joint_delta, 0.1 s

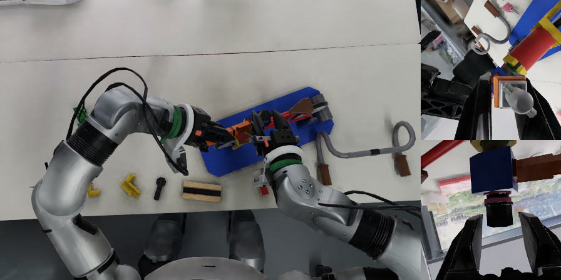R joints -121 -88 99 -44 -35 4 49, 314 -94 243, 83 21 -52, -9 96 25, 31. L joints -117 49 -96 25 45 -63 25, 282 -26 219, -7 -79 -61, 57 47 -67, 13. Camera 176 -7 862, 15 2 -99, 3 -100 -1

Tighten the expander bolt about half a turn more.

R520437514545429384325501 L500500500500500500500487
